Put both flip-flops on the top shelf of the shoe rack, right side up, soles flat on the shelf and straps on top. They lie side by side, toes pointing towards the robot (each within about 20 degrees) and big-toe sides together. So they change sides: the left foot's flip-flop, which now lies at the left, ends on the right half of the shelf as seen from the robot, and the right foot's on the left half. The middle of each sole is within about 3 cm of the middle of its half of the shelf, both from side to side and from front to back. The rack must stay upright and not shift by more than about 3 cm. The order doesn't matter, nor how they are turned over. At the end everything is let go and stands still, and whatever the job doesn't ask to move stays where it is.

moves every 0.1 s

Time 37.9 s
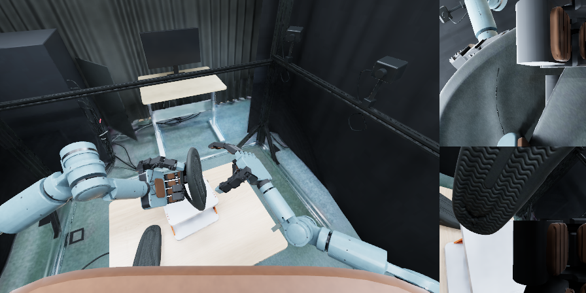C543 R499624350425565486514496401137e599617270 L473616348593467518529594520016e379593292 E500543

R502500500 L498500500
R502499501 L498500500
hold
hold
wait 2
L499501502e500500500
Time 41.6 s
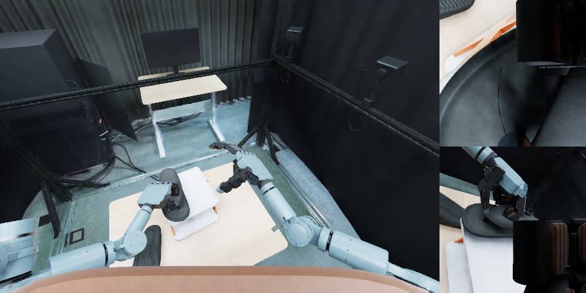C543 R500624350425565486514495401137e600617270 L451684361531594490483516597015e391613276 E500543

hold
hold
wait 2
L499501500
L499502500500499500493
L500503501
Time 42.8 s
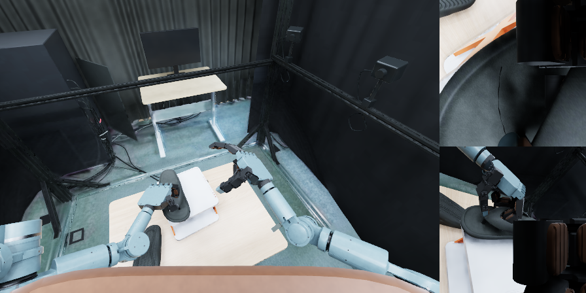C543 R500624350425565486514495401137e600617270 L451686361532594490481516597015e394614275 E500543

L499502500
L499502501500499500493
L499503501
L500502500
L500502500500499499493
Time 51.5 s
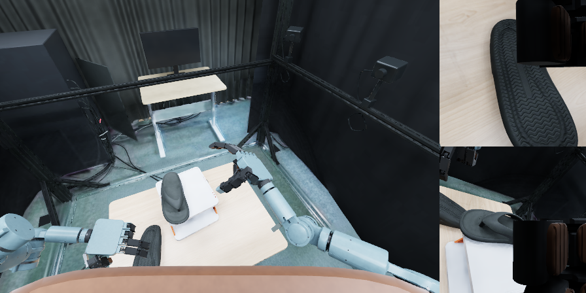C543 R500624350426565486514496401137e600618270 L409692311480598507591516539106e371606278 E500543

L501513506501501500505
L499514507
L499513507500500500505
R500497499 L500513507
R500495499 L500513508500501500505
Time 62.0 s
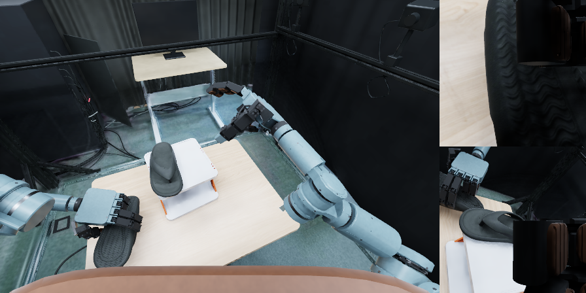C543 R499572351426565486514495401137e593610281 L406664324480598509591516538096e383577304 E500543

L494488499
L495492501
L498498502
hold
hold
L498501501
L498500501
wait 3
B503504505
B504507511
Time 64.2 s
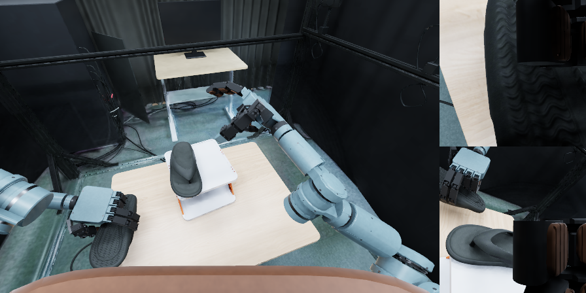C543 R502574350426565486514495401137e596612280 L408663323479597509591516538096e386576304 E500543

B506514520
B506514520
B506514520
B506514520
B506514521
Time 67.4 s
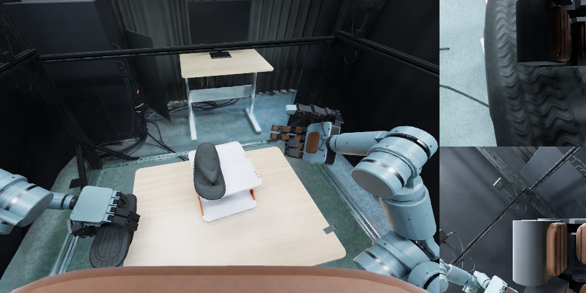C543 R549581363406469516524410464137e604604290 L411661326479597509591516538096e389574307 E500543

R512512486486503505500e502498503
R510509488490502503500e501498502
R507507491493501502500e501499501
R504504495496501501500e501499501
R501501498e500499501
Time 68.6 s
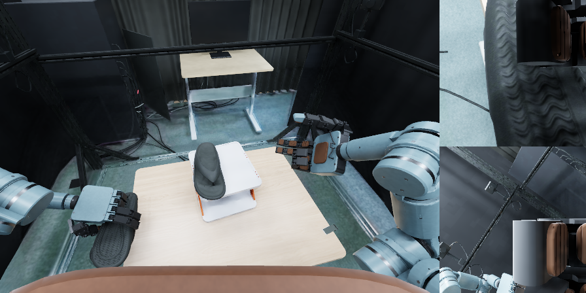C543 R553585358408468524527406477137e604604291 L413660327481598511591513540096e389573307 E500543

L520492510504498492490e499501499
L526488513506498490490e498501498
L531484516509497488490e498500498
L535479519510495485490e498501498
L537473522510495484490e499502498
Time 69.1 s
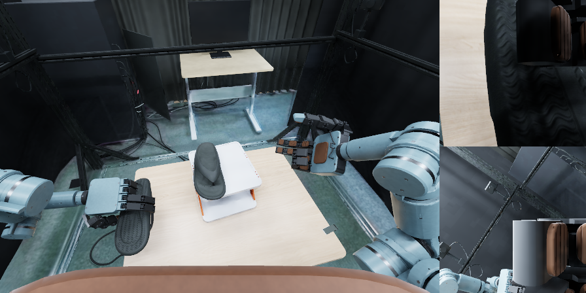C543 R553585358408468524527406477137e604604291 L429651336503597525588486546096e389574306 E500543

L537468525511494483490e500502498
L537462528514493482490e500502498
L536456529514493481490e500502498
L533450530514492480490e501502498
L529445531515490480490e502502498
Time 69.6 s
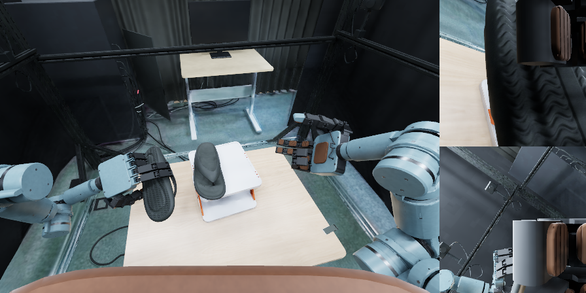C543 R553585358408468524527406477137e604604291 L449627352529580552568444547096e389575305 E500543

L524441531515489480490e503501499
L518438530515489480490e504502499
L513436528515489480490e505502499
L506435526514488481490e505501499
L500436523513487481490e505500500
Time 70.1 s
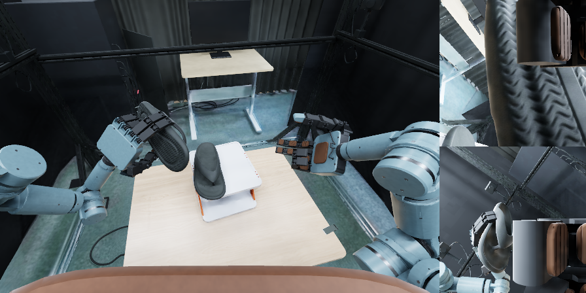C543 R553585358408468524527406477137e604604291 L456592368538547580530412537096e392576304 E500543

L495438521512487482490e506501500
L490442518511488483490e506501500
L486445515511488483490e508501500
L483450512509489485490e507500501
L483457510508490487490e506499501
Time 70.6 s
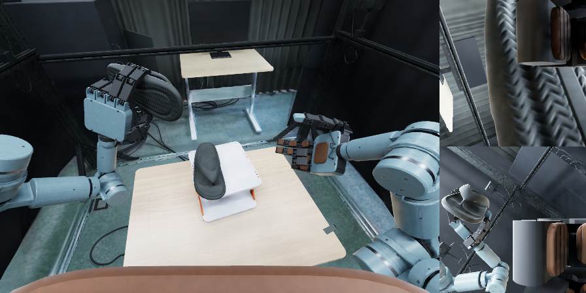C543 R553585358408468524527406477137e604604291 L449562377528519594494402521095e395576305 E500543

L483463508507491488490e507500501
L484470505505492489490e505500500
L487477503504494492490e503499500
L490484502503496494490e503499500
L494491501502497497490e502500500
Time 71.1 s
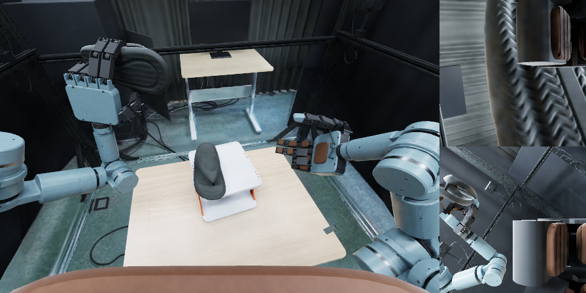C543 R553585358408468524527406477137e604604291 L442549379518507598477403511095e397575305 E500543

L498497501e500500500
hold
hold
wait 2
L502502503498501499490e501500500
L509507510492502497490e504500501
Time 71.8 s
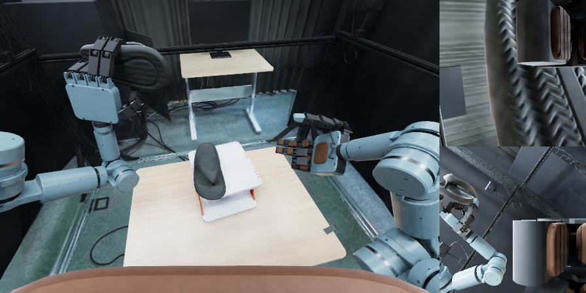C543 R553585358408468524527406477137e604604291 L442550381518510598475404514095e398575305 E500543

L518515519485503495490e508501501
L528524525479506493490e513501501
L539534526474510491490e517501501
L553542522469514490490e519501501
L566548513466517490490e520501500
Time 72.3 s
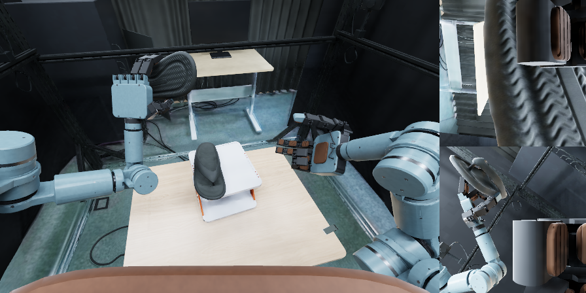C543 R553585358408468524527406477137e604604291 L464568393539551577469428562095e406576305 E500543

L578552498466521490490e522501499
L586550482466524489490e523501499
L590544466467525489490e522500498
L587535453471525490490e521500498
L578525447475524491490e518500497
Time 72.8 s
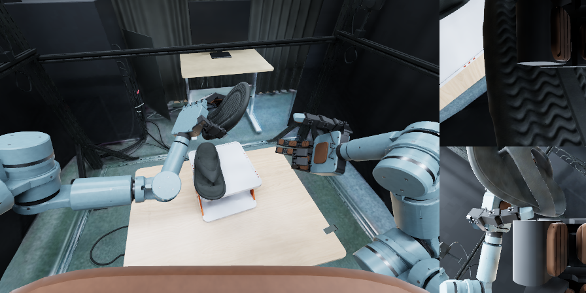C543 R553585358408468524527406477137e604604291 L511592377572568511500485599095e417576305 E500543

L564516448479521493490e514500498
L546508457485516494490e510500498
L526503474491509496490e506500499
L509501491497503499490e502500500
hold
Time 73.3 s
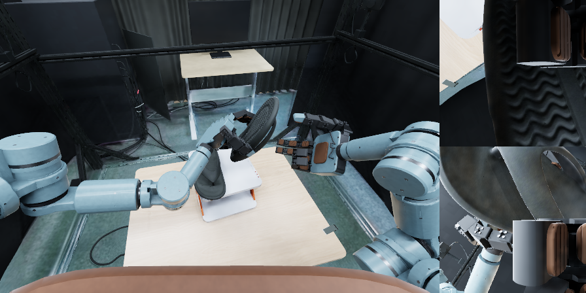C543 R553585358408468524527406477137e604604291 L528596362577562482520504598095e421576304 E500543

hold
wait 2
R496501500499499502485
R492502501499499503485
R492503501499499503485
R492503500498499503487
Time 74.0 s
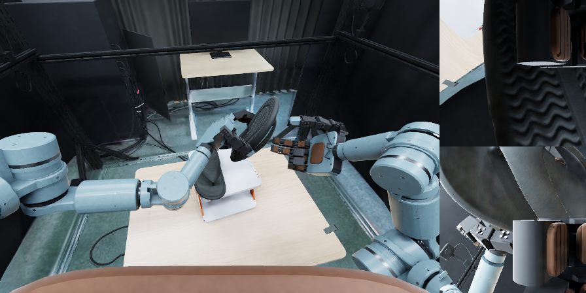C543 R551586359409465523531407479108e603604291 L528596362577562482520504598095e421576304 E500543

R492502501498499503485
R491502501499499503487
R491500501
R491497501
R494498501
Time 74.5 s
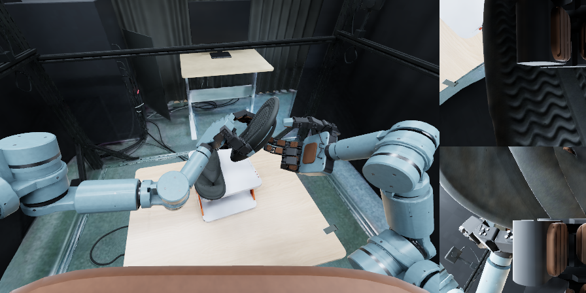C543 R546586359411462523534408481091e601604291 L528596362577562482520504598095e421576304 E500543

R495498501
R493497501
R494498500
R495498500
R494498501
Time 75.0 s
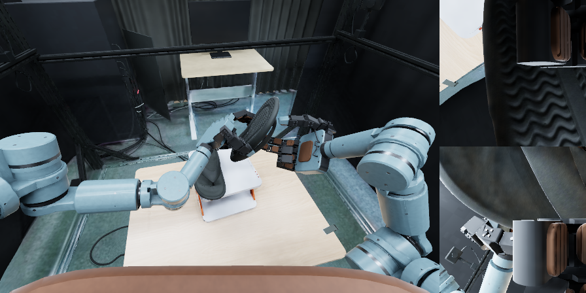C543 R543584360411462523534408481091e599603292 L528596362577562482520504598095e421576304 E500543

R494498501
R496499501
R496499501
R496499500
R497499500
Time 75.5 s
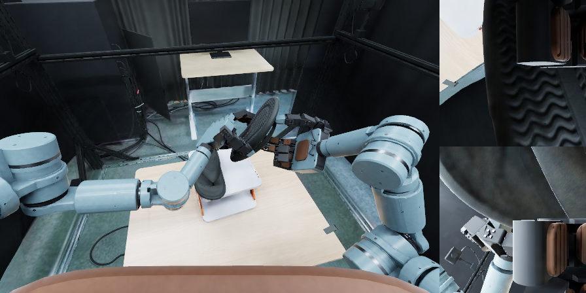C543 R541584360411462523534408481091e597602292 L528596362577562482520504598095e421576304 E500543

R498499501
R498499501
R497499500e493501499
R497499500e493501499
R497499500
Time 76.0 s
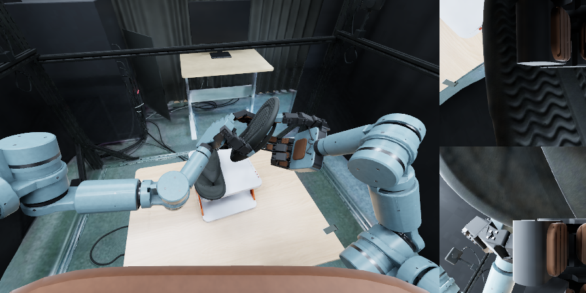C543 R539583360411462523534408481091e595601293 L528596362577562482520504598095e421576304 E500543

R498500500
hold
hold
hold
R500500502500500500480
R500500503500500500480
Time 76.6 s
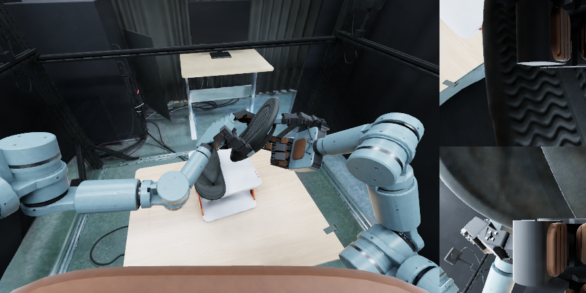C543 R539583361411462523534408481074e594601293 L528596362576562482520504598095e421576304 E500543

R500500502
hold
R501500501500500500483
R501500502500500500483
R500500503
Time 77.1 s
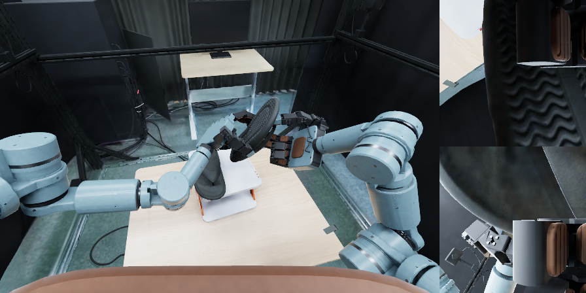C543 R539582361411461523535408480053e595601293 L528596362576562482520504598095e421576304 E500543

hold
R501500501500500500486
R500500501500500500486
R500500501500500501460e495501499
R500500500500500500462e495502498
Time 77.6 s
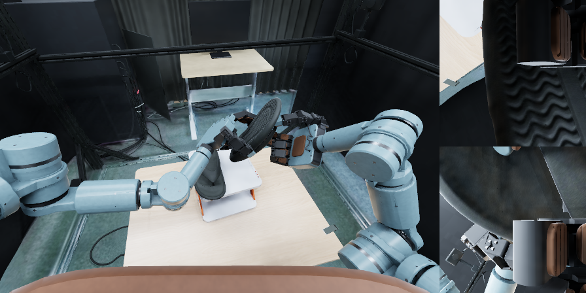C543 R539582362411461523535408480029e594601293 L528596362576562482520504598095e422576304 E500543

R500500500500500500482
R500500500500499500484
R500501500500500500485
R500500500500500500485
hold
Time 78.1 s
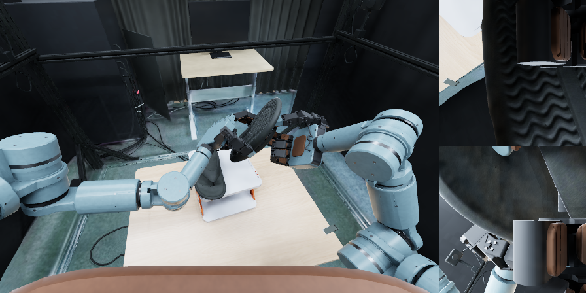C543 R539582362411461523535408480025e594601293 L528596362576562482520504598095e422576304 E500543

hold
hold
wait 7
L500500500500500500514
L500500500500500500511
L500500500500500500509
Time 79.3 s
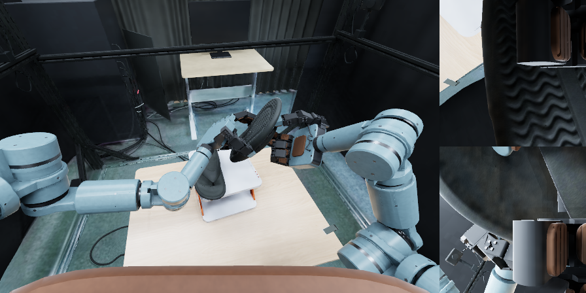C543 R539582362411461523535408480025e594601293 L528596362576562481520504598096e422576304 E500543

hold
hold
hold
hold
L499500500500500500523
L500500500500500500523
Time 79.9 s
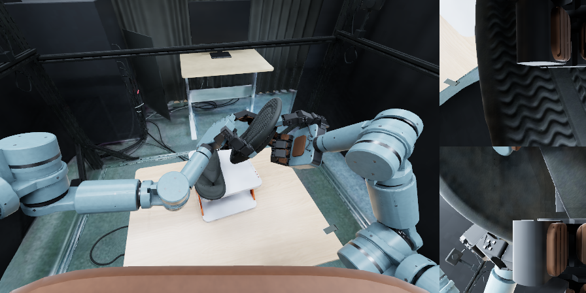C543 R539582362411461523535408481023e594601293 L528596362576562481520504598111e422576304 E500543

R500501500500500500487 L500500500500500500508
R500501500500500500488
R500500500500500500488
R500500500500500500488
L500501500500500500522
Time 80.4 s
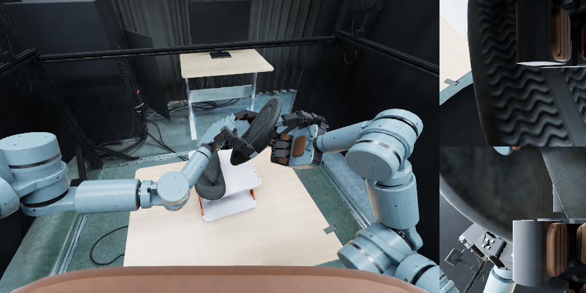C543 R539582362411461523535408481022e594601293 L528596362576562482520504598121e422575304 E500543

L500501500500500500522
L500500500500500500508
hold
hold
hold
R503501500 L497499500
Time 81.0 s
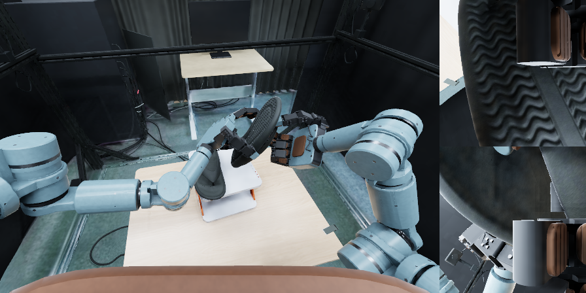C543 R540582362411461523535408481020e594601293 L528595361577562482520504598136e421576304 E500543

R506503500 L494498501
R506503499 L493498501
R505503499 L494498501e489515497
R505502499 L495498501e489519496
R505502499 L494499502
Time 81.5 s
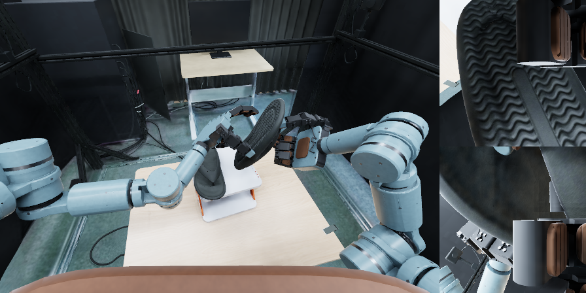C543 R542583362410462522535408481020e596602292 L525594362576562482520504598136e417579303 E500543

R504502500 L495499501
R504502500 L496499501e494512497
R504501499 L497499501e494515495
R503501499 L496500500
R502501500 L497499500
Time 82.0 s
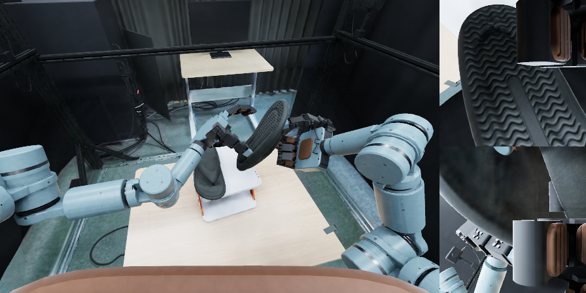C543 R544584361410462522535408481020e597603292 L523593362577562482520504598136e414583302 E500543

R502502500 L498499501
R502501500 L498500501e497513495
R502501500 L498500500e497516494
R502501499 L497500500
R502501499 L498499500
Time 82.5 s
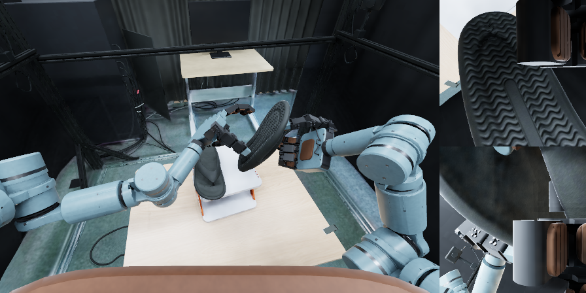C543 R545585361410462522534408481019e597603291 L522593362577562482520504598136e412586301 E500543

R502501500 L498500500
R502501500 L498500500e498509496
R502501500 L498499501e498511495
R502501500 L497500501
R503501499 L497500500
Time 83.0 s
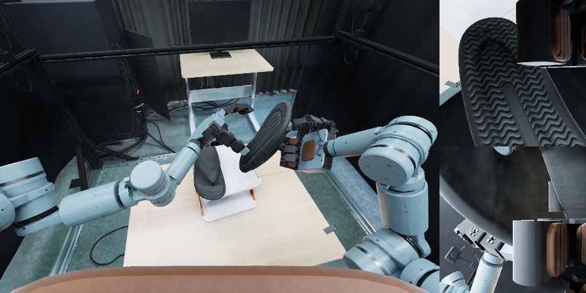C543 R546585361410462522534408481019e598604291 L521592363577562482520504598136e411589300 E500543

R503502499 L498499500
hold
Le500506497
Le500507497
hold
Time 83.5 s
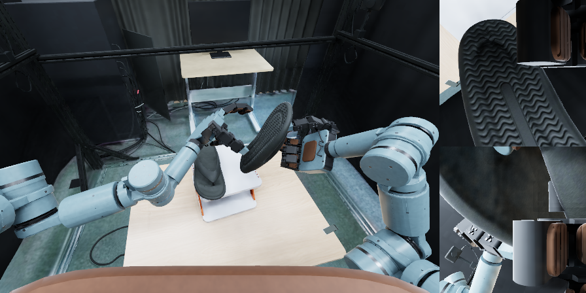C543 R547586361410462522534408481019e599604291 L521592363577561481520504598136e411590299 E500543

hold
hold
hold
hold
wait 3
L491496507500498499500e495500500
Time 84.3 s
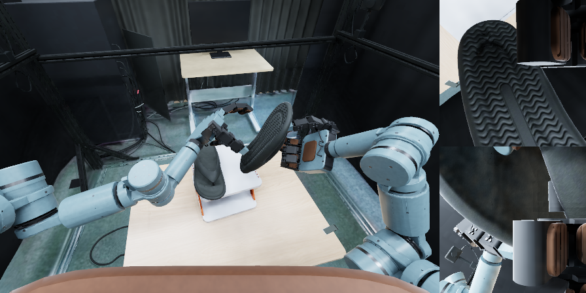C543 R547586361410462522534408481019e599604291 L520592363577561482520504598137e411590299 E500543

L474487520501494497500e486499501
L471485522501494496500e485499501
L486494511501498498500e492500500
L497499502
hold
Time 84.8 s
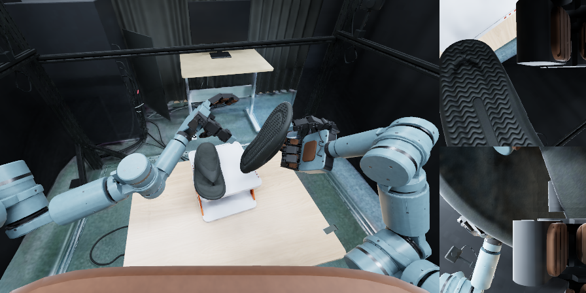C543 R547586361410462522534408481019e599604291 L512587370580558487514502599137e406590300 E500543

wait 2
R500500501e500501500
R500499504502500500491e500501499
R499498508504500500491e501502499
R498497511505500499491e501501499
R498496514507499498491e501501499
R499496516509499498491e501502498
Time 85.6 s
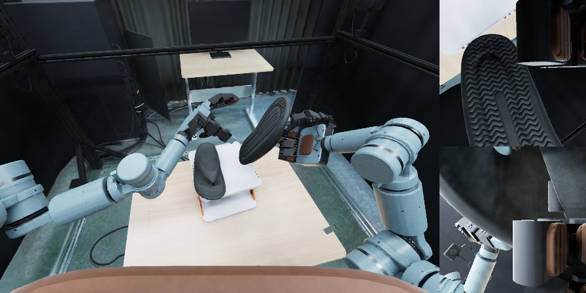C543 R546583367410461517534410471019e599605290 L512587370580558487514502599137e406590300 E500543

R500496519510499497491e501503498
R499495520512499495491e501502498
R499495521513499494491e502502498
R499497521514498492491e502503498
R500497522516497491491e502503497
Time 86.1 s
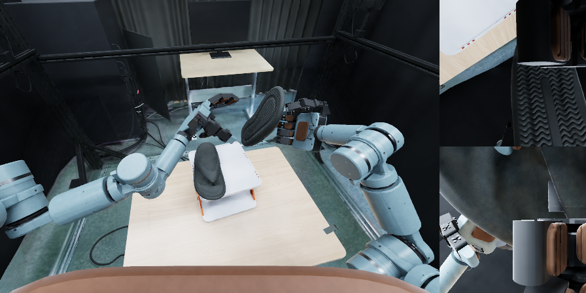C543 R545580378405469504525417449019e600606289 L512587370580558487514502599137e406590300 E500543

R500498521516497489491e502503497
R499501519517497487491e502503497
R497502516518496485491e502504496
R496506514518495483492e502503497
R494508512518494481492e502503497
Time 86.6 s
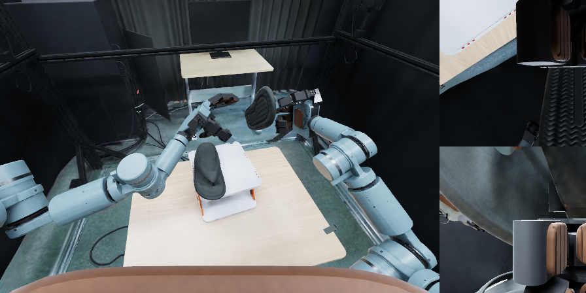C543 R544581387401500489508436424018e601608287 L512587370580558487514502599137e406590300 E500543

R493512509518494480492e502503497
R490515506518493479492e502504496
R489520504517492478492e502503497
R488523501517491478492e502503497
R487526498516490477492e502503496
